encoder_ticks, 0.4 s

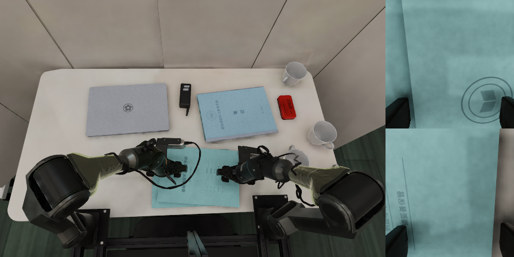R joints 30 86 -19 8 22 29, 146 -196 20, 3 15 -99, -10 -98 -16, 67. L joints -53 106 -48 -14 30 -34, 172 42 25, -1 -16 -99, -10 -98 16, 68. Camera -8 1 864, 38 -6 -92, -4 -100 5
2393,3030,1831,2137,2296,2376,67,1449,3258,1500,1886,2390,1661,68

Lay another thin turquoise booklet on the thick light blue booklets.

2426,3042,1816,2132,2297,2415,66,1445,3263,1496,1885,2388,1660,67
